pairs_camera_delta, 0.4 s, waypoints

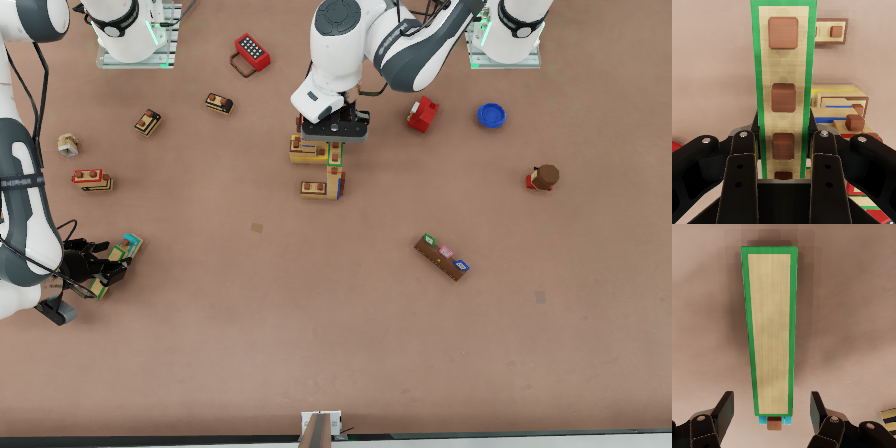R -500 67 1023, 29 -18 94, -84 -52 16, 66. L 0 -192 991, -1 33 94, -100 -4 0, 32. Camera 1050, 2 -32 -95

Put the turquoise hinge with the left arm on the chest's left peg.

R: position x=+9 y=-9 z=+28 rotation rx=+0.2 ry=-0.8 rz=-0.2 grip=-1 | L: position x=+2 y=+18 z=-20 rotation rx=-0.4 ry=+6.4 rz=+18.7 grip=-32
